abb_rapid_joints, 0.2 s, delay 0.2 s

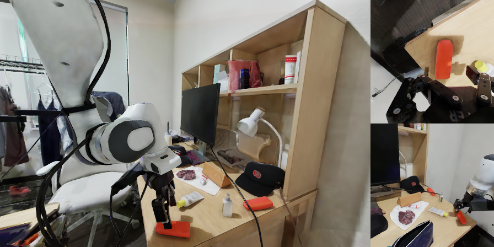R joints -17 9 4 -151 -43 171 69, 465 -73 55, 21 -16 -97, 61 79 0, 78. Camera 292 -400 394, 54 83 -14, 84 -55 3
MoveAbsJ [-17.1,8.7,4.5,-150.5,-43.4,170.6,68.5], vmax, fine, tool0;
g_MoveTo 78.3;

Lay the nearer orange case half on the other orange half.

MoveAbsJ [-16.9,9.3,4.0,-150.2,-44.2,170.9,69.1], vmax, fine, tool0;
g_MoveTo 78.2;
